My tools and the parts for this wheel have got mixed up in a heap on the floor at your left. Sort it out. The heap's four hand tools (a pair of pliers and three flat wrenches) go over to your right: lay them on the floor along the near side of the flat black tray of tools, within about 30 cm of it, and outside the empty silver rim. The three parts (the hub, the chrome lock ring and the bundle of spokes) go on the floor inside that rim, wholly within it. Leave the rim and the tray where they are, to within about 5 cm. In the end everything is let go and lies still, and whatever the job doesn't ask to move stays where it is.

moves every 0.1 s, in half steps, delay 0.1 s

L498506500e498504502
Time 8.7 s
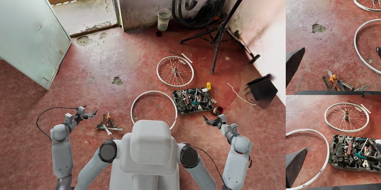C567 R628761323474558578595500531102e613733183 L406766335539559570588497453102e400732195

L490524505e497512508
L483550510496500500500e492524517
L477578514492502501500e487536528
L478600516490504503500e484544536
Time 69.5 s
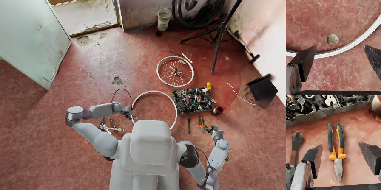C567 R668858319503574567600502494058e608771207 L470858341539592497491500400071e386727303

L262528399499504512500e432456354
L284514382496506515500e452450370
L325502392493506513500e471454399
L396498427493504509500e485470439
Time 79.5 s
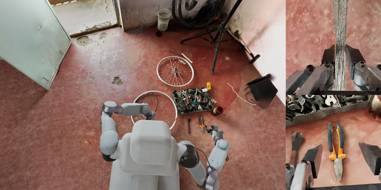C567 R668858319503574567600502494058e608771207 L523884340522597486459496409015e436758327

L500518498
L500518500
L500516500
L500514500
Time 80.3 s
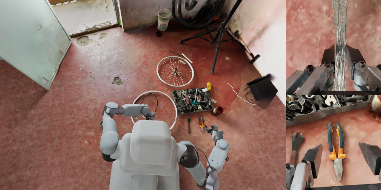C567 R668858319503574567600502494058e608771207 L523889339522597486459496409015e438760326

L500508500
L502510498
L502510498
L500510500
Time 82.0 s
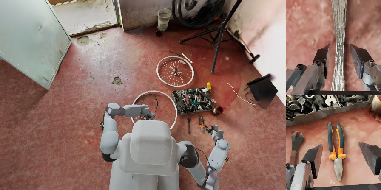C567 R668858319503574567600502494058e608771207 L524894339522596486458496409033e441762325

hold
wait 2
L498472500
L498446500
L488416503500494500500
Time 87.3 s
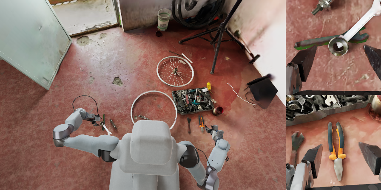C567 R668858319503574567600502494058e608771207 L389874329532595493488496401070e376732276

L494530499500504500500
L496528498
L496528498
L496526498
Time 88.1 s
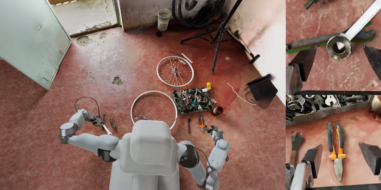C567 R668858319503574567600502494058e608771207 L388883329532594492486496401070e379739280

L498512498
L498512498
L498514500
L500514498
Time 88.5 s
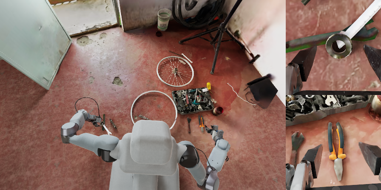C567 R668858319503574567600502494058e608771207 L388886330532594492486496401070e380741281

L500512498
L498512498
L500512500
L500510498
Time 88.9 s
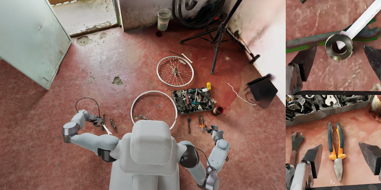C567 R668858319503574567600502494058e608771207 L388888329532594491486496401070e381744282

L498510498
L498508498
L500508500
L500510500
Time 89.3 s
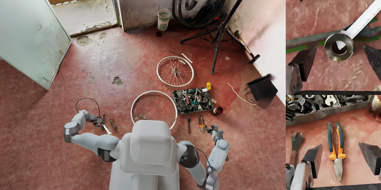C567 R668858319503574567600502494058e608771207 L388890329532594492486496401070e382745282

L500512498
L500510498
L498510498
L500510500
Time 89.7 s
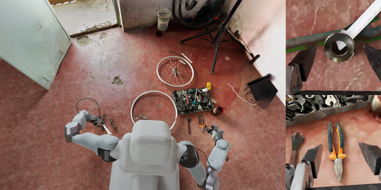C567 R668858319503574567600502494058e608771207 L388892329532594492486496401070e383746283

L500508498
hold
hold
hold
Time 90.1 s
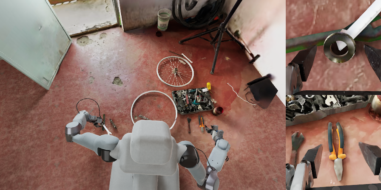C567 R668858319503574567600502494058e608771207 L388893329532594492486496401070e383747283

hold
L500500500500502498460
L500500500500502498460
L498500500500500500460
L498500502500500502460
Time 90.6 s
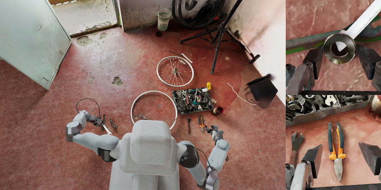C567 R668858319503574567600502494058e608771207 L388893329533594491485496401049e384748284

L498500502500500502460
L498500500500500500460
hold
hold
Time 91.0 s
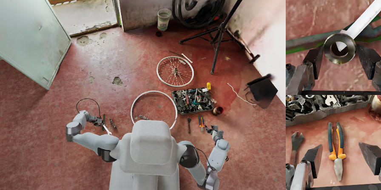C567 R668858319503574567600502494058e608771207 L388893329532594491485496401049e384747284

hold
hold
L500474502
L500450502
L509422509502504500490
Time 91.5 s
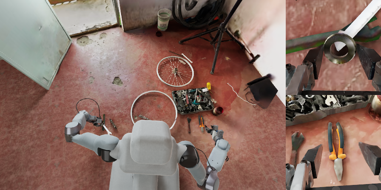C567 R668858319503574567600502494058e608771207 L388890328532594491485495401049e382745282

L528410515502510500490
L547406523502518498490
L557408528502524496490
L558414530504524498490
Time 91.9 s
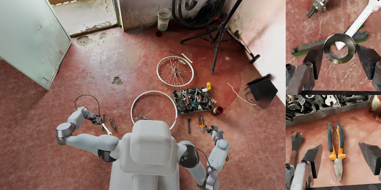C567 R668858319503574567600502494058e608771207 L391873330530594487477494403049e377733278

L552416531504522498490
L534448518502514498490
L516480514
hold
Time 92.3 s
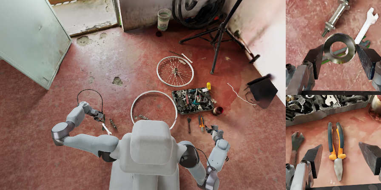C567 R668858319503574567600502494058e608771207 L399861334530594485465496406049e375728277

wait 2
L509504507e503504506
L530518521500500502490e510520521
L563536542498502504490e521540542
L597548560498504504490e535558563
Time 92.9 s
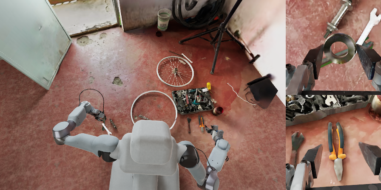C567 R668858319503574567600502494058e608771207 L403863337528595484465495406049e377731280

L625552575501504506490e551566579
L646552583501504508490e566568589
L666544587501506510490e583568600
L678532587503506512490e597560602
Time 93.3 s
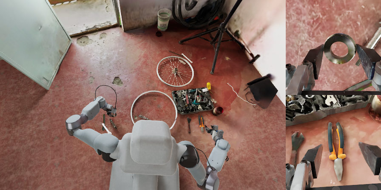C567 R668858319503574567600502494058e608771207 L433875354521596483463492408049e391745299

L684516585505506512490e607550599
L681502577507506511490e613538593
L672490568509506511490e613526580
L653482556509506513490e606516567
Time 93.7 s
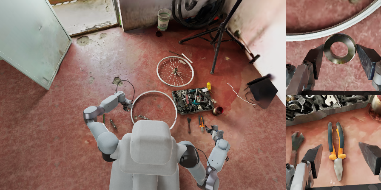C567 R668858319503574567600502494058e608771207 L466877368513598486460493409049e409753315

L629478542509504511490e592508552
L598480530507502507490e570502537
L552488517e541498522
L515496508e515498508
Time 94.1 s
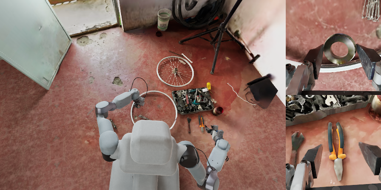C567 R668858319503574567600502494058e608771207 L492873376507599491458495410049e426756325

L496500504
hold
hold
hold
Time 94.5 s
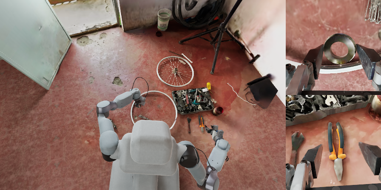C567 R668858319503574567600502494058e608771207 L491873376506599491458495409049e428756326

L500512502
L500524502
L500532498
L497534494
L500532496
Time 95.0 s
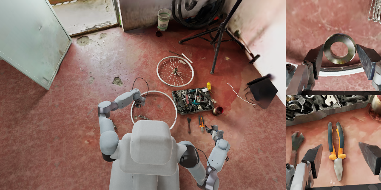C567 R668858319503574567600502494058e608771207 L491878377506599492458495409049e430757326

L500530496
L500518498
L498518498
L502520498
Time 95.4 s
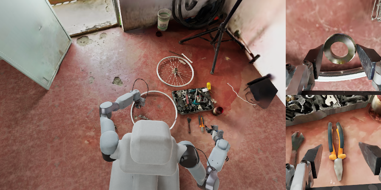C567 R668858319503574567600502494058e608771207 L491881377506599492458495409049e432759325

L502522496
L500520496
L500518498
L502518498
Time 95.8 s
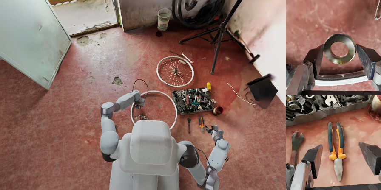C567 R668858319503574567600502494058e608771207 L491885377506599492458495409049e434761325

L502516498
L500514498
L500514496
L502512496
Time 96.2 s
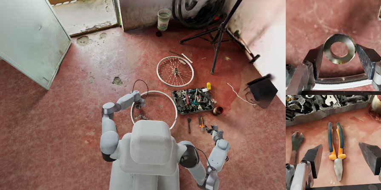C567 R668858319503574567600502494058e608771207 L491887377506599492458495409049e436762325

L502512496
L502512498
L500512498
L502512498
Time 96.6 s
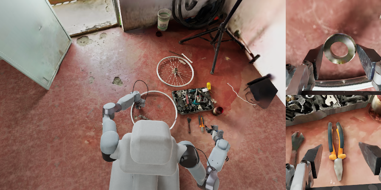C567 R668858319503574567600502494058e608771207 L491889377506599491458495409049e438763324

L502512498
L502512496
L500512496
L500512496
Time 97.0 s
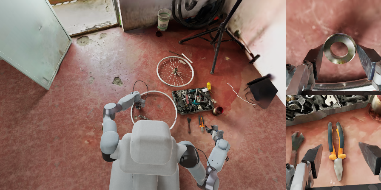C567 R668858319503574567600502494058e608771207 L491891377506599491458495409049e439764324

L502510498
L502506498
L502504498
L502502496
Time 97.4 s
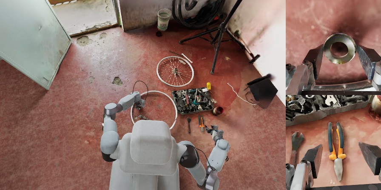C567 R668858319503574567600502494058e608771207 L491892377506599491459495409049e440764324

L502502496
L502502496
L500504498
L500504498
L502502496
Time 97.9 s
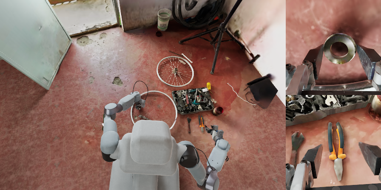C567 R668858319503574567600502494058e608771207 L491892377506599491458495409049e440764324

L504502496
L502502496
hold
hold
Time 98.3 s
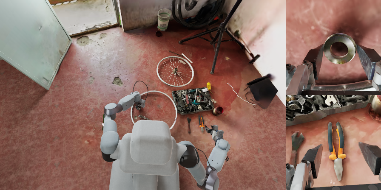C567 R668858319503574567600502494058e608771207 L491892376506599491458495409049e440764324

hold
hold
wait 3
L500500500502500500522
L502500500502500500522
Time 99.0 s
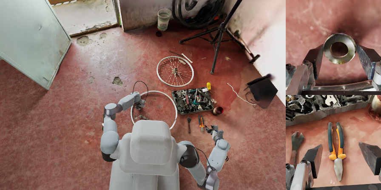C567 R668858319503574567600502494058e608771207 L491892376506599492458495409050e439764324

L500500498500500500519
L502500500500500500506
hold
hold
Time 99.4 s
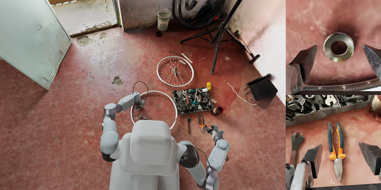C567 R668858319503574567600502494058e608771207 L491892376507599492458496409069e438764324

hold
L500474500
L500448500
L492418499500506500500
L489402491500512498500
L476400482502520498500
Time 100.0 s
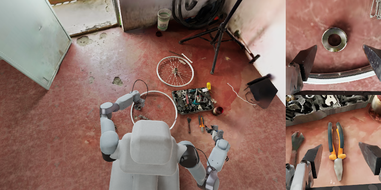C567 R668858319503574567600502494058e608771207 L488879375505599491455494411069e428758324

L467404475502524498500
L467410469500524498506
L469412473500524498506
L484446486500514500500
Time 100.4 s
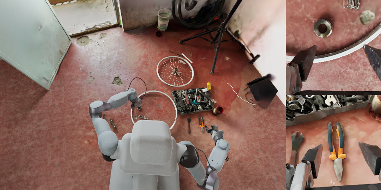C567 R668858319503574567600502494058e608771207 L481864370505599490443495418072e416749324

L498480498
L506498497
hold
hold
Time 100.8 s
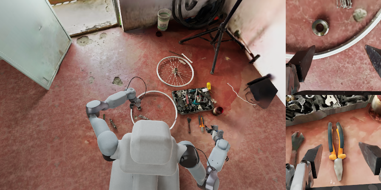C567 R668858319503574567600502494058e608771207 L480859369504599490440495420075e412746322

L485504496502502498500e487500491
L446514480502506498500e456500466
L388528454500512498500e421498434
L351532427500516496500e397490404
L331526402499518494500e387474383
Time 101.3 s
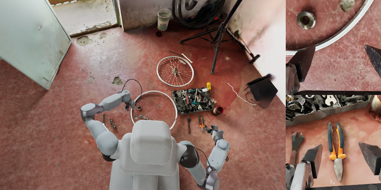C567 R668858319503574567600502494058e608771207 L461864362506599492433497425075e399743310

L326512378498522496500e390458371
L337496367494524499500e408444373
L366482372492522499500e430438389
L396476396494516499500e450442411
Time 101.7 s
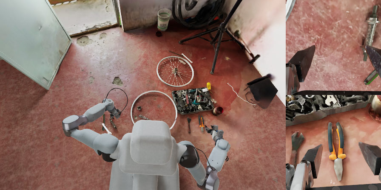C567 R668858319503574567600502494058e608771207 L426864338505599487422496437075e381735289

L440482432496510498500e472460445
L481492472e490484479
L502496496
hold
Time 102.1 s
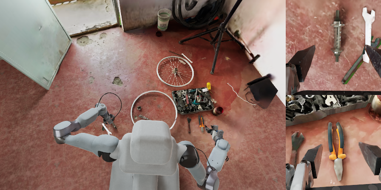C567 R668858319503574567600502494058e608771207 L419862329505599485420495441075e376729280

hold
hold
L500512502500500498487
L500524502498500496487
L498532500496500498490
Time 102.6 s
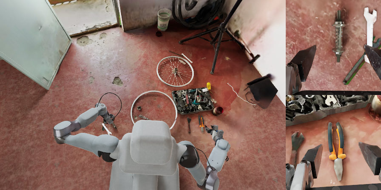C567 R668858319503574567600502494058e608771207 L419864330507599485419496441065e376730281

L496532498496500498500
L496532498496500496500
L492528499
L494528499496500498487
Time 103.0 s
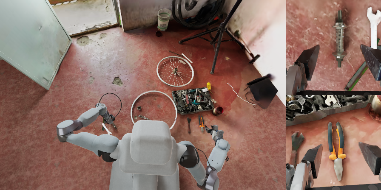C567 R668858319503574567600502494058e608771207 L419869330508598483419496441062e378734283

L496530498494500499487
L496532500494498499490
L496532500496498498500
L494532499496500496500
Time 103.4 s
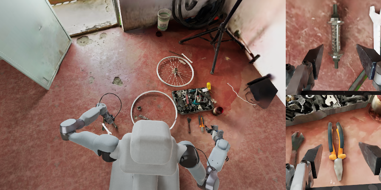C567 R668858319503574567600502494058e608771207 L419874330510597480419496442050e380737286

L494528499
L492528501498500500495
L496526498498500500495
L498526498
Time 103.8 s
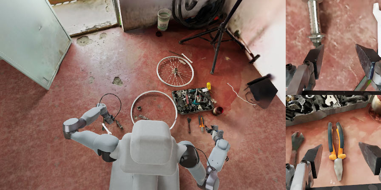C567 R668858319503574567600502494058e608771207 L419880330511597478419496442046e383741288

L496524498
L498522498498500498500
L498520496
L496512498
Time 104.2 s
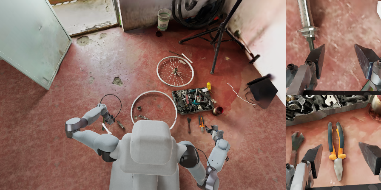C567 R668858319503574567600502494058e608771207 L419884331512597477419496442045e384744289

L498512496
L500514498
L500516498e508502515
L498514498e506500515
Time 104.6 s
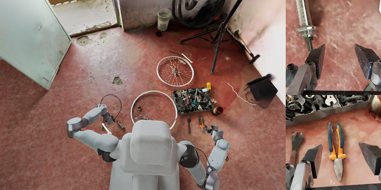C567 R668858319503574567600502494058e608771207 L419886330512596477419496442045e385745290

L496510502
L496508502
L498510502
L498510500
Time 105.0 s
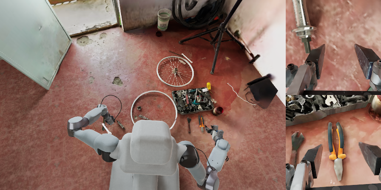C567 R668858319503574567600502494058e608771207 L418888330512596477419496442045e386745292

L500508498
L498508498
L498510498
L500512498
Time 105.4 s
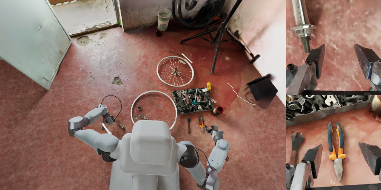C567 R668858319503574567600502494058e608771207 L418890330512597477419496442045e387746293

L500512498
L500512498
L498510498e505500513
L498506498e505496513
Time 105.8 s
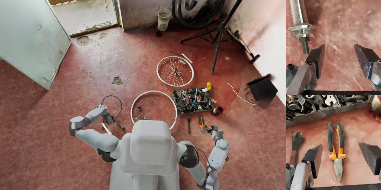C567 R668858319503574567600502494058e608771207 L419892330512596477419496442045e388747293

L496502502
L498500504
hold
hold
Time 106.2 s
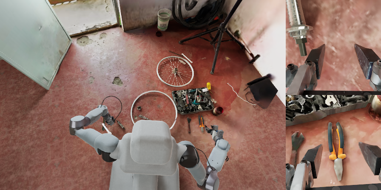C567 R668858319503574567600502494058e608771207 L418892330512596476418496442045e387746294

L500472502
L500442502
L513426505500498500500
L530428503502496500500
L540456502502496498500
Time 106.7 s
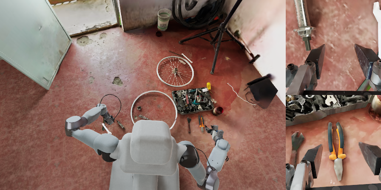C567 R668858319503574567600502494058e608771207 L420880330511597476420495440045e384740292

L538482496
L534496496500496498500
L534496496
L532498497500496500500
